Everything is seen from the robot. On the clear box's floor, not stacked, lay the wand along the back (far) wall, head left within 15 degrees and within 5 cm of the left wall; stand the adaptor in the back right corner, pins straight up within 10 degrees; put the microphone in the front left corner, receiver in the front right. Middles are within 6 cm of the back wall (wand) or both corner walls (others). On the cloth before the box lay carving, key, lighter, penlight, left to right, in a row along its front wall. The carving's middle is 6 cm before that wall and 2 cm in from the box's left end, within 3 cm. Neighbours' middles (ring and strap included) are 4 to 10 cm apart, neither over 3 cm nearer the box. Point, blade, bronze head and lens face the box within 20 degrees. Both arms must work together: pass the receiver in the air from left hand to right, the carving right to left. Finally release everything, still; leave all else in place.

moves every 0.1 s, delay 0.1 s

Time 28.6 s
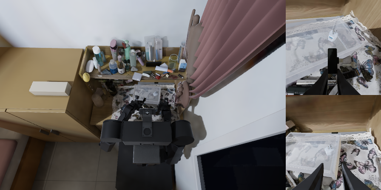C563 R539787388488541591599515507030e563801277 L504798389567543561574470440015e424798302

R481488506500494508500 L510496514501501491490
R482493504499498510500 L509496509503500491490
R479501501495498513500 L513494503505501487490
R480501502495498512500e497502511 L512499500502502489490
R484502504496498510500e505502514 L509502499501502491490
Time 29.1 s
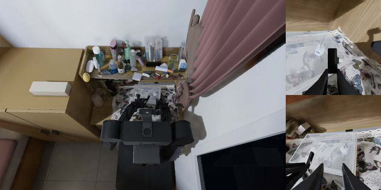C563 R532784390476541588594534510030e561802281 L512796393576526560564460435015e427800304

R484505503495497508500 L508500499502502490490
R488507502495498508500 L508500499502502491490
R488505502496498508500e505501508 L506501499502501493490
R493504502497499505500e508501508 L503500499501500496490
R490502502498496505500 L504500499501501493490
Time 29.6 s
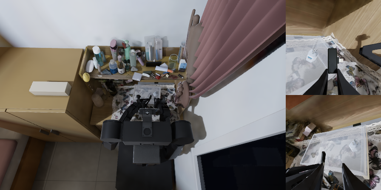C563 R527785391468542585588546511030e562803285 L515796393580514559558455432014e429800304

R492504502497496507500 L506497500504503489490
R495505504496497508500 L506502501503503490490
R500506504497498505500e512500507 L503502503501502494490
R505505504e512499506 L502498503501501497490
R507505503 L501494502
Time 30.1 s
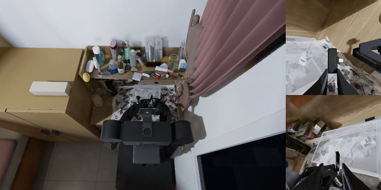C563 R524786391458540581582555515030e564803287 L517797393583501556549450428014e430800305

R502503502 L501495500
R502503502 L501495500
R502503502 L501494500
R501502502 L500495500
L500496500
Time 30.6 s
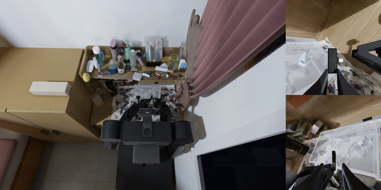C563 R525786392458541581582555514030e566803288 L517796393583500556548450428014e430800305

L500496500
L500497500
L500497500
hold
L500498500
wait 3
R497501506
R495501511
R494501512
R493502509
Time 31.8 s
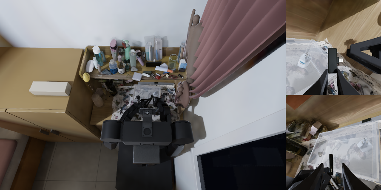C563 R525787395459541581583554514030e566803291 L518796393583500556548450428014e430800305

R492503507
R491502506e501500510
R490500505e502500510
R487501503
R491503504
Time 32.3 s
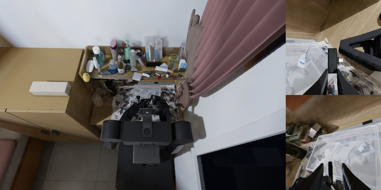C563 R524788399460541582582555513030e566803295 L518796393583500556548450428014e430800305

R492503502
R492501500
R492500498
R492500498e504499504
R492499498e504499504
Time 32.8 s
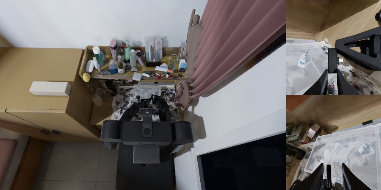C563 R523789400460541582582556512030e567803296 L518796393583500556548450428014e430800305

R493499498
R496500499
R497500499500500500470
R497500499499500500470
R498500499500500500484
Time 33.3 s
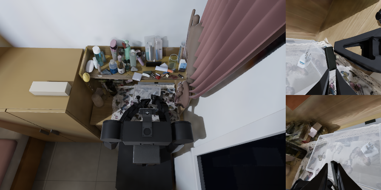C563 R521789399458542581582555514000e567803297 L518796393583500556548450428000e430800305

L500500500500500500506
L500500500500500500506
L500500500500500500506
L500500500500500500505
L500500500500500500505
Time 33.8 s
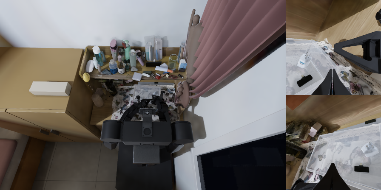C563 R521789400459541581582555514000e567803296 L518796393583500556548450428001e430800306

L500500500500500500505
L500500500500500500505
R504494492500501499514 L501501502500502508506
R509489484499502498508 L502502503500503515506
R513483477501502500507 L503498507502507517506
R516485473 L503499507501510516505
R521490473500502499500 L501504512501510516506
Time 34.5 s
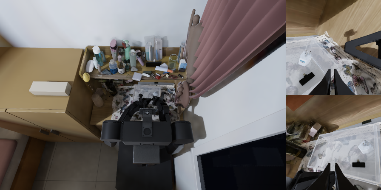C563 R524785393461542582583554512007e568803292 L520796395586518547550461423007e429799314

R525491476501503498500 L502507512500511516505
R524491481502504499506 L504511510499511517506
R524494484500504499506 L502517512499509518500
R522495489500505498507 L502519510499509518505
R524496493501506498500 L502520510498509519500
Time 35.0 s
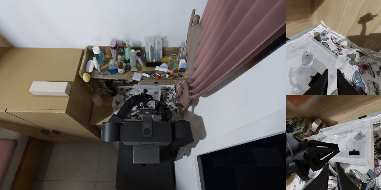C563 R528783383461543581584553512013e572801283 L524796399586541531543475413015e427793332

R522499494500505498500 L500520511499508519500
R522501495499505497500 L501519511499508519500
R522500498500506497500e497498488 L502520509498508519505
R522500499500506497500e495498487 L503518510499508518505
R522501499500507498505 L505517508499508518505
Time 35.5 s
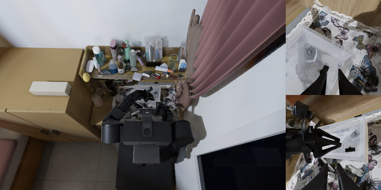C563 R531784379464546581586550509015e573800279 L525801402573566518534488407021e429786347

R520499500501507498505 L505518507499508519500
R520500499500506498505 L504517507498508518500
R519499500500506499500 L503517507498508518500
R520499500500506498500 L502517506498508518500
R520500500500506498500 L501517504498508518500
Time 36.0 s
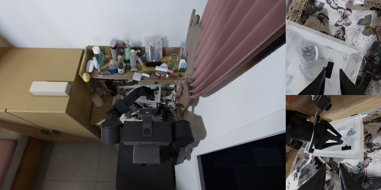C563 R532785378467547582588547508021e573800276 L527806405551586509520498402023e436777361

R519499501500505498500 L501517503499508518500
R519500501500505497500 L500516502499507518500e514476525
R519498502501505498500 L500513501499503512500e507479520
R518499502501505498500 L496512503500504513500
R519500501500505498500 L495515501498506516500
